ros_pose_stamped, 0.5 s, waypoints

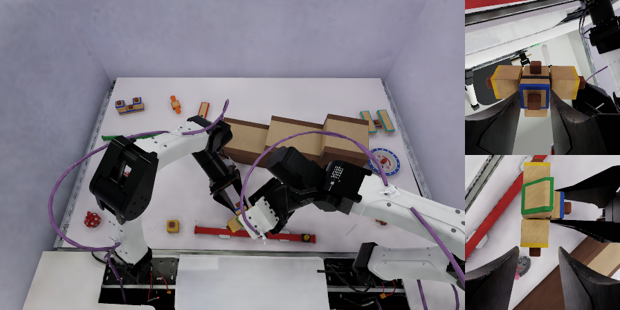R 133 -29 167, -4 60 -80, 73 56 39, 45. L 145 29 133, -57 -56 -60, 41 -83 38, 31. Camera -110 32 836, 51 2 -86, 1 -100 -2
right_pose: {position: {x: 0.1327, y: -0.0294, z: 0.1674}, orientation: {x: -0.372, y: -0.873, z: -0.282, w: 0.142}}
right_gripper: {position: 0.0449}
left_pose: {position: {x: 0.1454, y: 0.0288, z: 0.1335}, orientation: {x: 0.886, y: 0.125, z: -0.359, w: 0.266}}
left_gripper: {position: 0.0310}

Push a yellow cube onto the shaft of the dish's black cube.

right_pose: {position: {x: 0.1272, y: -0.0894, z: 0.2294}, orientation: {x: -0.370, y: -0.875, z: -0.278, w: 0.141}}
right_gripper: {position: 0.0460}
left_pose: {position: {x: 0.1494, y: 0.0309, z: 0.1275}, orientation: {x: 0.908, y: 0.086, z: -0.324, w: 0.249}}
left_gripper: {position: 0.0000}
